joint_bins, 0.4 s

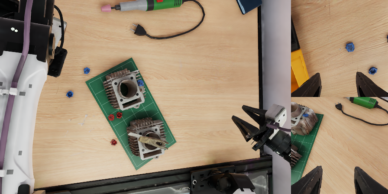R joints -11 54 50 -48 -36 -37, 255 -253 220, 60 48 -64, 63 -78 1, 41. L joints -5 119 100 -69 2 13, 405 261 101, 4 -3 -100, -31 -95 1, 42. Camera 306 207 714, 0 -33 -94, -2 -94 33

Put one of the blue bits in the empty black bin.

128 128 128 128 128 128 116 122 132 119 140 128 121 115
